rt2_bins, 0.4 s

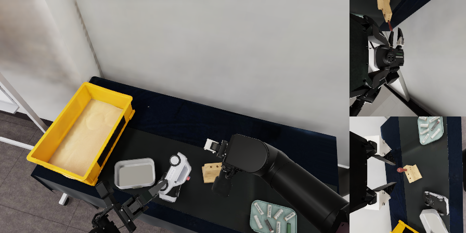R 626 -40 161, 44 5 -90, 6 99 8, 83. L 409 109 320, 76 -57 31, -39 -1 92, 76. Camera 179 20 1058, 51 17 -84, 31 -95 0

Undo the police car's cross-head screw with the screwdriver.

0 116 116 106 112 137 148 0 128 128 128 128 128 128 145
